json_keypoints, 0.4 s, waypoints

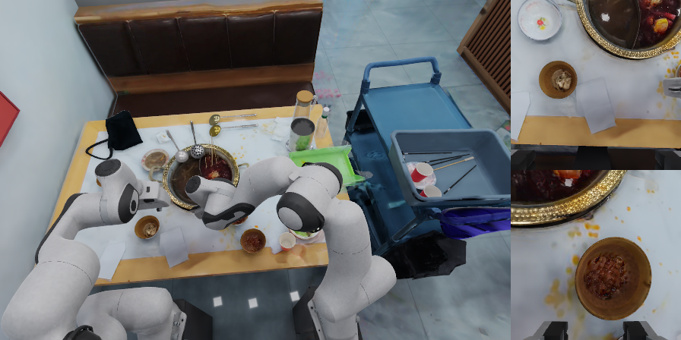R 391 73 145, 4 -28 -96, 14 -95 28, 36. L 327 329 356, 0 -2 -100, 2 -100 2, 78. Camera -124 -48 1258, 54 -3 -84, -8 -100 -2
{"right": {"points": [387.0, 106.3, 260.6, 387.2, 99.7, 137.5, 395.3, 46.3, 153.2]}, "left": {"points": [327.0, 330.7, 475.9, 328.4, 279.6, 356.8, 326.2, 377.6, 355.0]}}

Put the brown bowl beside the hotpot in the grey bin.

{"right": {"points": [400.2, 135.0, 234.7, 401.4, 124.6, 111.7, 409.1, 70.2, 130.0]}}
